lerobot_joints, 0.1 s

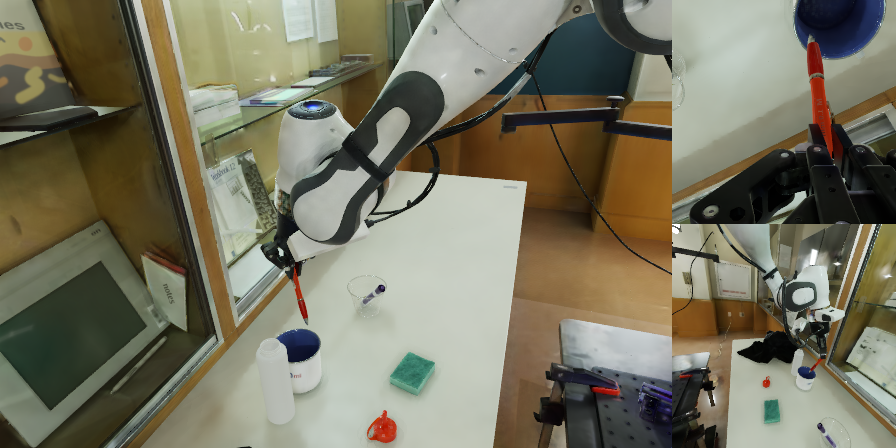R joints 17 30 -24 -113 5 158 28, 686 -102 228, 28 -18 -94, 59 80 2, 11. Camera 329 512 674, 35 -82 -45, -93 -36 -6
{"j1.pos": 16.6, "j2.pos": 30.3, "j3.pos": -24.3, "j4.pos": -112.6, "j5.pos": 5.5, "j6.pos": 158.2, "j7.pos": 27.6, "grip.pos": 13}

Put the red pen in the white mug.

{"j1.pos": 21.2, "j2.pos": 31.0, "j3.pos": -28.1, "j4.pos": -113.6, "j5.pos": 2.9, "j6.pos": 159.3, "j7.pos": 33.7, "grip.pos": 0}
